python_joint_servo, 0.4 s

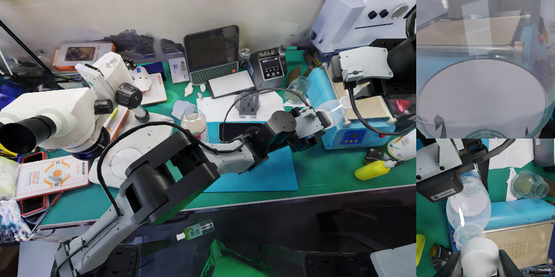R joints 5 103 115 -90 -3 -89, 355 -268 257, 21 6 -98, 97 8 21, 29. L joints -55 145 95 41 8 9, 368 -260 87, 44 -88 -16, -90 -42 -13, 63. Camera 78 31 596, 42 2 -91, 4 -100 -1
right.servo_j([0.088, 1.799, 2.012, -1.572, -0.044, -1.559])
right.gripper.move(0.029)
left.servo_j([-0.966, 2.535, 1.659, 0.712, 0.145, 0.160])
left.gripper.move(0.063)

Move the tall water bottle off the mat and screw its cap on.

right.servo_j([0.090, 1.856, 2.018, -1.594, -0.047, -1.557])
right.gripper.move(0.019)
left.servo_j([-0.966, 2.532, 1.659, 0.711, 0.156, 0.148])
left.gripper.move(0.053)
